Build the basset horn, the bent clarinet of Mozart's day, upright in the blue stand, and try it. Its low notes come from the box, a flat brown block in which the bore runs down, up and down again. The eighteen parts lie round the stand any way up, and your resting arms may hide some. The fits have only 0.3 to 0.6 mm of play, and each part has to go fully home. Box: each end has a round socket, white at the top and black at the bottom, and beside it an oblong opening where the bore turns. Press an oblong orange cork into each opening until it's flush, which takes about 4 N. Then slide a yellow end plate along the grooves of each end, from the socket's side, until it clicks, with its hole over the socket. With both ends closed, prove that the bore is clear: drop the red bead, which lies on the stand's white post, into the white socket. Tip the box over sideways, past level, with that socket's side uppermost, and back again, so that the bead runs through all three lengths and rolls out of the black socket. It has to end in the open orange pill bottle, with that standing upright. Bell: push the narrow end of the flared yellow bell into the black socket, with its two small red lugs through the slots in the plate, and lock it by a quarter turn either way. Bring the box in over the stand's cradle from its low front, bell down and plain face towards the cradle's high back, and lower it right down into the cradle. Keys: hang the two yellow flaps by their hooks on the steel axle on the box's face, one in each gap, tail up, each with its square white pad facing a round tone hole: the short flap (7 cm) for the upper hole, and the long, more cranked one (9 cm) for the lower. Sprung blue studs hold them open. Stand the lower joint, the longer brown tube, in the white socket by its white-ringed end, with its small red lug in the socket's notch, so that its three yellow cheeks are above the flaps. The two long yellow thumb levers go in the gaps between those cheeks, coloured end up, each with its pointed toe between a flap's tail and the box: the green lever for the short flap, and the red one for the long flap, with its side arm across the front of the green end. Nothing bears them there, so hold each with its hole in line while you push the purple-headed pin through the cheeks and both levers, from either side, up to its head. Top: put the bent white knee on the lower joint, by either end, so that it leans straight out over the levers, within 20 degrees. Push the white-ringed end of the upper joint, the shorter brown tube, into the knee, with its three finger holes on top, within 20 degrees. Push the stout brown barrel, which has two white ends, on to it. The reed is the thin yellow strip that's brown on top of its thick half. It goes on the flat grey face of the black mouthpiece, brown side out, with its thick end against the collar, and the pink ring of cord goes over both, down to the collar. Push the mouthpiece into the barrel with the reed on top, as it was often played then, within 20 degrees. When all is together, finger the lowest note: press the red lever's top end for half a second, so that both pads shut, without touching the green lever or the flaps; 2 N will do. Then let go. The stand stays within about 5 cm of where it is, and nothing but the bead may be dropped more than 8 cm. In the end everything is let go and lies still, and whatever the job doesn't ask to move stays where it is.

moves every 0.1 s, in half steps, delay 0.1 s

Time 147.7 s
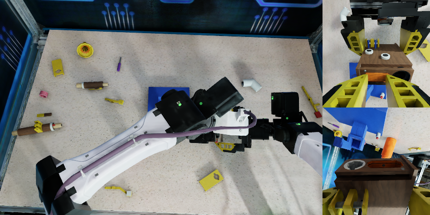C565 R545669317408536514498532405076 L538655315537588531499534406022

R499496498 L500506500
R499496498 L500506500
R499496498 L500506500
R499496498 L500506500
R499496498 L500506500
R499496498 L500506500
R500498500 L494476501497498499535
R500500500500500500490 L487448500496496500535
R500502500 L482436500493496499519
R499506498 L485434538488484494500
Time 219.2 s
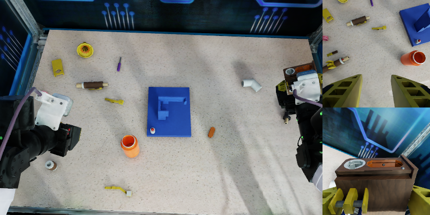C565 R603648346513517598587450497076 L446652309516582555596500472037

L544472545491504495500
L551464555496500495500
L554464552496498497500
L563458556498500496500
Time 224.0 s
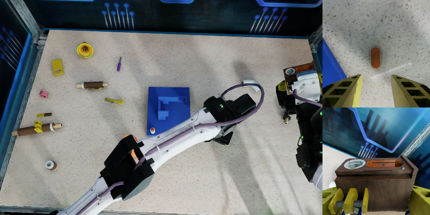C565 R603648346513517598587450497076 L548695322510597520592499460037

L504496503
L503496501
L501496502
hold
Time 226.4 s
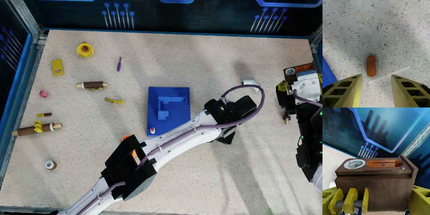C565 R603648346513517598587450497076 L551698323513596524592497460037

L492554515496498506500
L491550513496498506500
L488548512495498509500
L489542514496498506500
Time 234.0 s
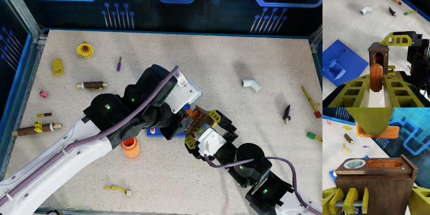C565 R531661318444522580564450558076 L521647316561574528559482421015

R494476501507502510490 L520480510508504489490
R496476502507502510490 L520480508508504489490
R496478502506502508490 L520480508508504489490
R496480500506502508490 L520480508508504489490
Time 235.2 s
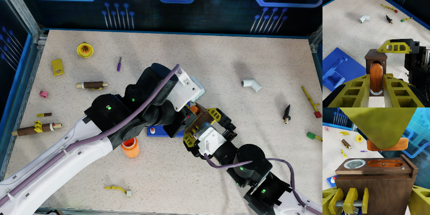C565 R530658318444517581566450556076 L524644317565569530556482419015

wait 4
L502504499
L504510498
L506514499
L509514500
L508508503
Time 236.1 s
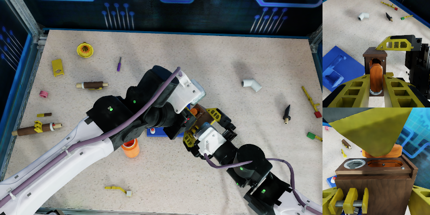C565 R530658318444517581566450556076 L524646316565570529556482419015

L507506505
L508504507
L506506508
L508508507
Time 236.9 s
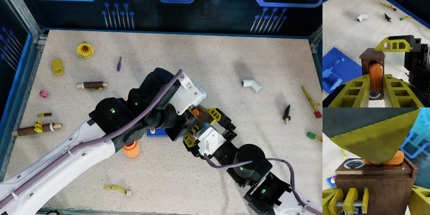C565 R530658318444517581566450556076 L526647316566569529555482418015

L502508519496494502490
L501508520498494501490
L498506519
L501504511
L503504507
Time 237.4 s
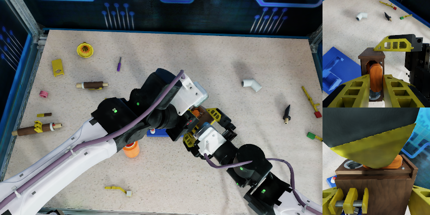C565 R530658318444517581566450556076 L526648316566570529555482418015

L503504507
L502504508
L501504511
L501504511
L501504511
L501504511
L501504511
L501504511
L500504509
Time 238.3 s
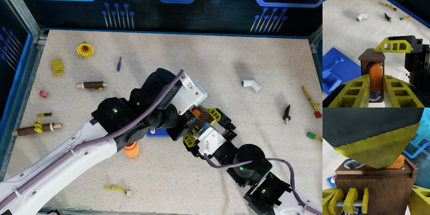C565 R530658318444517581566450556076 L526648316566570529555482418015

L501502506
L501500506
L501498506
R500496500 L500498504
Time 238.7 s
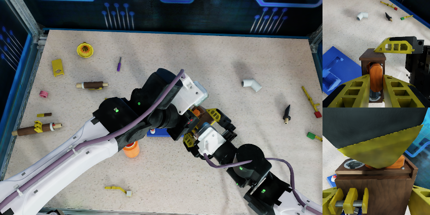C565 R530658318445518581566450556076 L526649316565570529556481419015

R500496500 L500498504
R500496500
R500496500
R500496500
R500496500 L498494501
R500496500 L494492501
R500496500 L492488502
R500496500 L492484502501502502490
R500496500 L492484502
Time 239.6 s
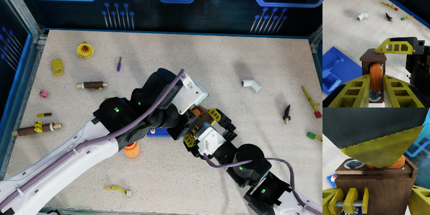C565 R530658318445518581566450556076 L526648317565570529556481419015

L491488500
L491494495
R502504499 L488496494
L488496494
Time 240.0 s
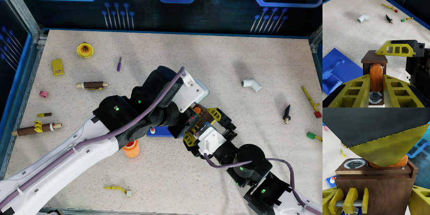C565 R530658319445517582567450555076 L527647318566569530556482419015

L488496494
L491496495
L493494495
L496494495
L498496496
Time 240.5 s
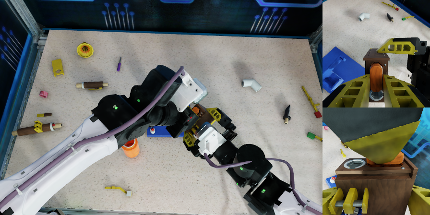C565 R530658319445517582567450555076 L526647318564571530556482419015

R499504498 L499494498
L499494498
L500492500
L502494499
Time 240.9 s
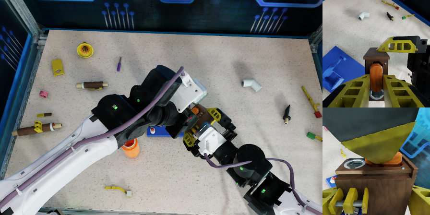C565 R530658318444517581567450556076 L525648317564571529556483419015

L501494497
L501494497
L501494497
L501496497
L501496497
L505498496
L507502492
L508502494
L507504497
L506504499
L509504500
L509502505
L506504508500498500490
L504504509
L503506507
L507508501
L507510497
L507510497
L508508498
L507508501
L507510501
L507510501
L505510502
L505510502
L505508502
L507508501
L505508502
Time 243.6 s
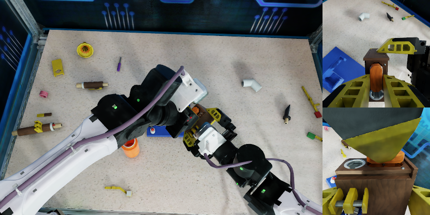C565 R530658318444517581567450556076 L526647317564571529556483419015

L504510503
L502510504
L501512502
L500512500
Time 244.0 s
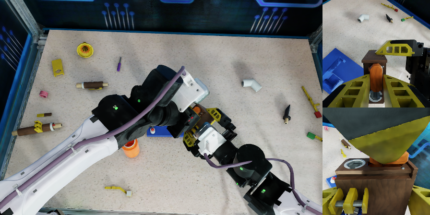C565 R530658318444517581567450556076 L526646318565570530556483419015

L500512500
L500512500
L500510500
L499508498
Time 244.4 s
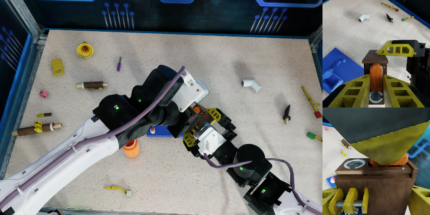C565 R530658318444517581567450556076 L526647318565570530556483419015

L499504498
L499504498
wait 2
L493496499
L486488498
L488488497
L488488497
L489488496
L488490497
L488490497
L489488496
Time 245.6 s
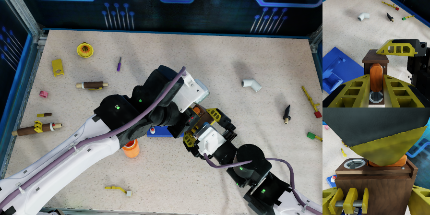C565 R530658318445518581566450556076 L526648318564571530557482419015

L492488497
L493484499
L496484500
R501496502 L496482500
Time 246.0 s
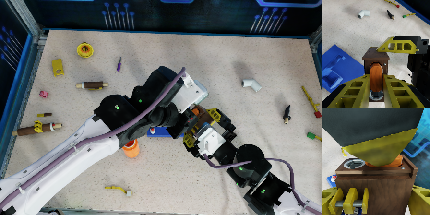C565 R530658318444518581566450556076 L525649317563572529557482420015

R501496502 L498482501
L502482504
R501496502 L504486503
R501496502 L504490503
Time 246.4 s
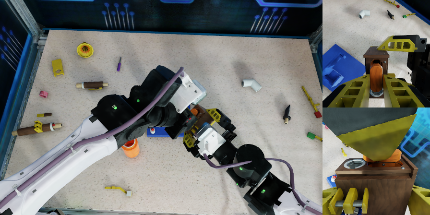C565 R530658318444518581566450556076 L525648317563572529557482420015

R501496502 L504494503
L504496503
L503496501
hold
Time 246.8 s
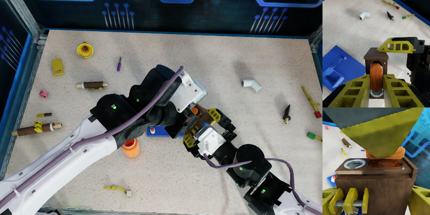C565 R530658318444518581566450556076 L525647317563571529557483419015

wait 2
L504502498
L505506493500500496490
L506508495
L506512495
L506522495
L505530493494500501490
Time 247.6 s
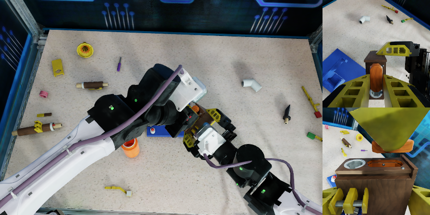C565 R530658318444518581566450556076 L525645318565569531556483419015

L507532492492500502490
L507532492492500502490
L508532494493500503490
L511532495495500503490
L509532500495500503490
L504532505493498503490
L503534505493498503490
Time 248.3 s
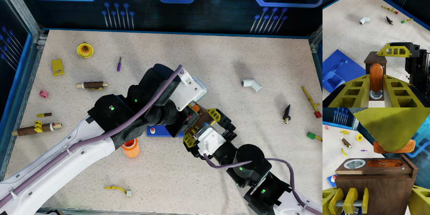C565 R530658318444518581566450556076 L525644318566569532556484419015

L503536501493500503490
L505536497493500503490
L506536495493500503490
L506536495493500503490
L508536494493500503490
L508536494493500503490
L507536497493500503490
L505536497493500503490
L507536497493500503490
L507534497493500503490
L504528498493500503490
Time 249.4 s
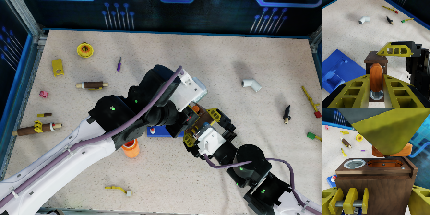C565 R530658318444518581566450556076 L525646318565569531556483419015

L504520500
L504516500
L504512498
L503506496
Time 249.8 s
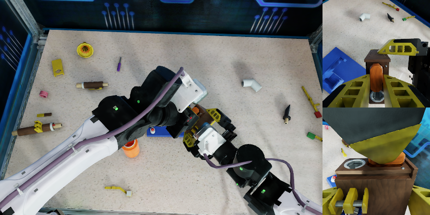C565 R530658318444518581566450556076 L526648318565570530557483419015

L501504497
L501504497
L501504497
L501504497
L501504497
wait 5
L499504494
L499504489
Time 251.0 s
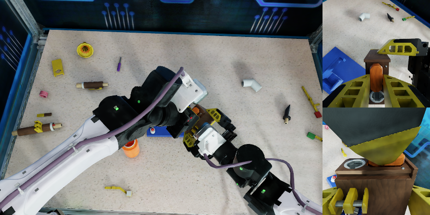C565 R530658318445518581566450556076 L526648318565570530557482420015

L502502490
R500496500 L505500491
R500494500 L501498497
R500496500 L499496503
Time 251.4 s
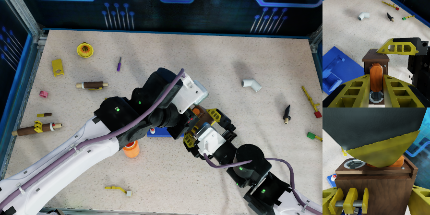C565 R530659318445518581566450556076 L526649318565570530557482420015

R500496500 L497498504
R500496500 L495498503
R500496500 L497498499
R500496500 L497498495
R499496498 L498498496
R500496500 L500498496
R500496500 L497498499
R500496500 L496498502
R499496498
R500496500
R500496500
R500496500
R500496500
R500496500
R500496500
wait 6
L499498498500500500514
L499498498499500498508
L495490498493502512506
L488484499485504525500
L485480496480506536500
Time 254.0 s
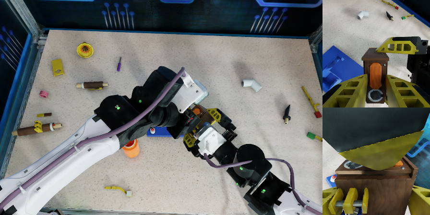C565 R530658319445517582567450555076 L527648318564572527556481420023

R499510498 L476486492476506543500
R499520498493500495490 L471500485457470525500
R502526499492500493490 L469510482439430507500
R502526499492502493490 L469514482425396492500
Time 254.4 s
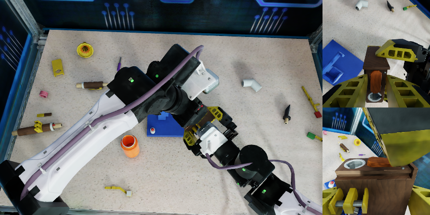C565 R530655319444513582568451554076 L527644318554583517561477424023

R502526499492502493490 L480504494421376483500
R502526499492502493490 L488496503421364478500
R502524499492502493490 L492492506422360476500
R502520499493502495490 L495490509421358474500
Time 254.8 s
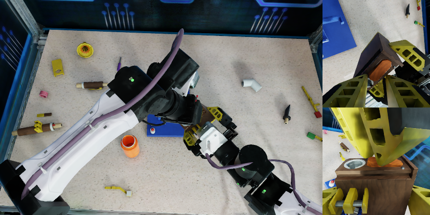C565 R530656319444514582568451555076 L525646315550586513586453480023

R500516500496500495490 L496490511421356474500
R500508500 L496490511444394480500
L496490511467432487500
L496490511486462494500
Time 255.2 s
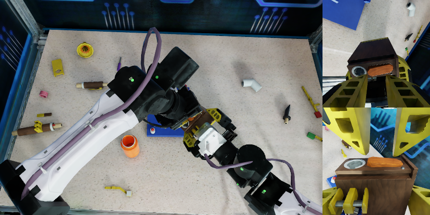C565 R530658318444517581566450556076 L525646315550586512574451546023

L496490511494478496500
L496490511499484498500
L496490511502488499500
L496492511504492500500
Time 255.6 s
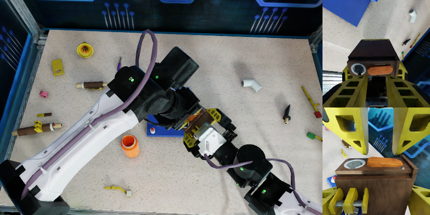C565 R530658318444517581566450556076 L525646315550586512568452556023

L495492509504496500500
L497494508
L497494508
L496496506
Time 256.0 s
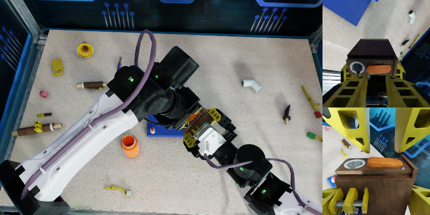C565 R530658318444517581566450556076 L526645315550585513566452558023

L496496506
L497498504
L499498503
hold
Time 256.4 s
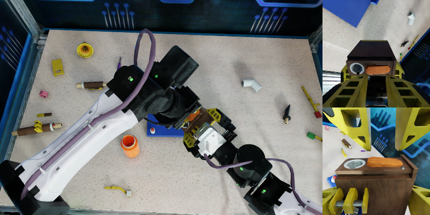C565 R530658318444517581566450556076 L525645316550586514566452558023

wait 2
L505504502
L510510502502500499500
L512514503
L514520502
L513526498
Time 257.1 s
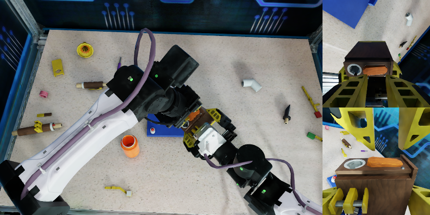C565 R530658318444517581566450556076 L526645317551585516565450557023

L513532498
L512534497
L512534497
L513538496495500504500
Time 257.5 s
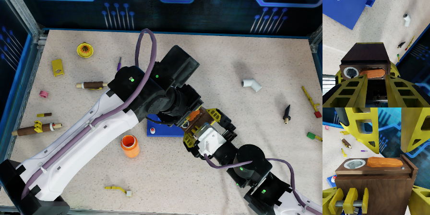C565 R530658318444517581566450556076 L526645318551584517565449556023

L513540496495500504500
L513538496494500505500
L512536492494500505500
L512536492494500505500
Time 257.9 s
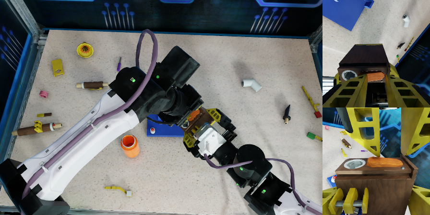C565 R530658318444517581566450556076 L527646319551584518565448556023

L511532490494500505500
L513532489493500503500
L511534490493500503500
L509530491493502503500
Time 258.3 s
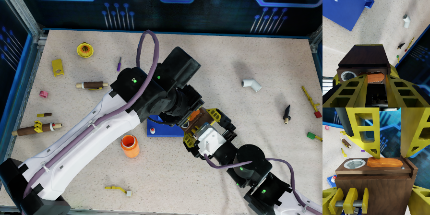C565 R530658318444518581566450556076 L527647319551584518564449557023

R500494500 L509524491495502503500
R500488500 L508518489495502503500
R500486500 L506514490
R498484501504500505490 L505510491
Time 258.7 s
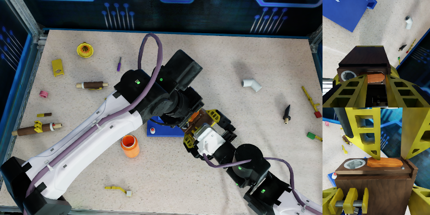C565 R531660318445521581565450557076 L528649319549585519565450558023

R498482501505500506490 L503510492
R498482501505500506490 L503508492
R498482501505500506490 L503508492
R498482501505500506490 L503508492
R496480502505500506490 L501506493
R496480502505500506490 L501506493
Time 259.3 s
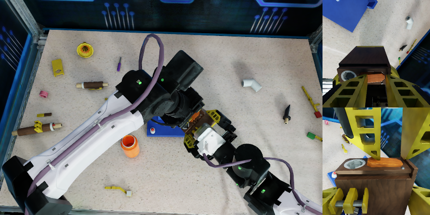C565 R531661318446521581565450557076 L528650319549585518565450558023

R496480502505500506490 L501504493
R496480502505500506490 L501504493
R496480502505500506490 L501504493
R496482502505500506490 L501504493
R496480502505500506490 L499504494
R496482502505500506490 L499504494
R496480502505500506490 L501504493
R496482502505500506490 L499504494
R498486501
R496486500
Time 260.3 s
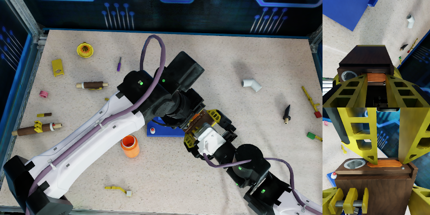C565 R531660318446520582566450556076 L528650318549585517565451558023

R496486500
R497486499
R497486499
R498486501
R498486501
R498486501
R497486499
R498486501
R507492483498498501490 L478480510503500501535
R518498464490498498490 L458460518505498502535
R511500472481496493490 L446466548514498502518
